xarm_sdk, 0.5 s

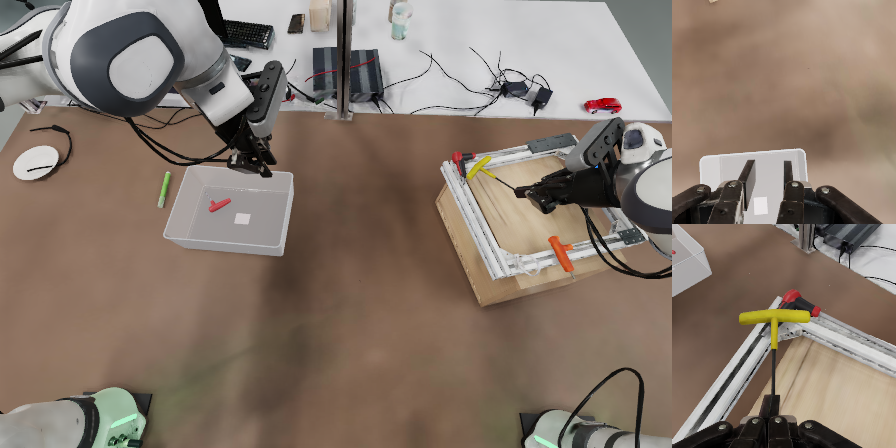R 486 -379 304, 39 42 -82, 72 -69 -1, 3. L 482 144 371, -6 -25 -97, -99 13 3, 27. Camera 128 -5 864, 43 2 -90, 4 -100 0
right.set_servo_cartesian([485.9, -379.3, 304.4, -179.1, -35.1, 45.6])
right.set_gripper_position(30)
left.set_servo_cartesian([482.1, 143.8, 370.6, 178.2, -14.9, -96.8])
left.set_gripper_position(262)

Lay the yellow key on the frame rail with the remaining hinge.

right.set_servo_cartesian([485.9, -549.8, 305.6, -179.3, -35.1, 26.3])
right.set_gripper_position(0)
left.set_servo_cartesian([481.6, 144.5, 369.4, 178.1, -15.0, -96.8])
left.set_gripper_position(258)
